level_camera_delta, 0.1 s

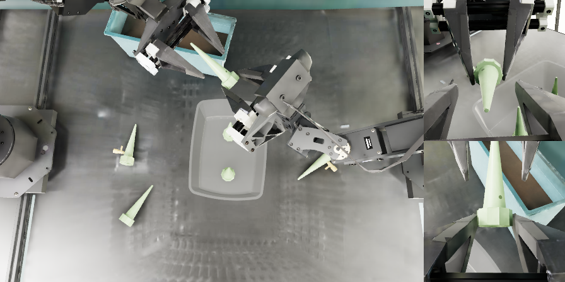R 22 484 216, -67 38 63, 64 -11 76, 29. L -20 469 251, 77 15 -62, -63 10 -77, 48. Camera 686, -3 97 24, 100 3 0

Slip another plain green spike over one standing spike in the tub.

R500500500500500500471 L501500498500500500497
